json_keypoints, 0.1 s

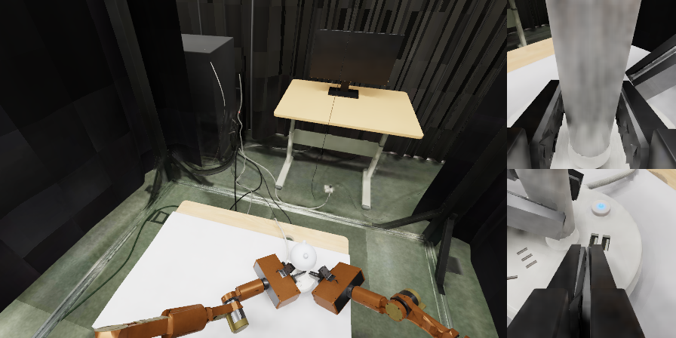R 577 -214 61, 61 54 -58, 66 -75 1, 0. L 595 -171 64, 46 -85 -28, -88 -48 0, 21. Base. Camera 163 0 891, 77 0 -64, 0 -100 1
{"right": {"points": [503.7, -278.2, 130.3, 570.8, -206.4, 60.6, 584.0, -221.4, 60.8]}, "left": {"points": [540.6, -69.1, 96.6, 577.2, -180.5, 63.5, 613.7, -160.8, 63.6]}, "base": [0.0, 0.0, 0.000]}

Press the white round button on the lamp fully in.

{"right": {"points": [506.3, -276.6, 129.4, 573.4, -204.7, 59.8, 586.6, -219.7, 59.9]}, "left": {"points": [539.7, -68.6, 96.1, 585.9, -174.3, 61.6, 603.5, -164.8, 61.5]}}
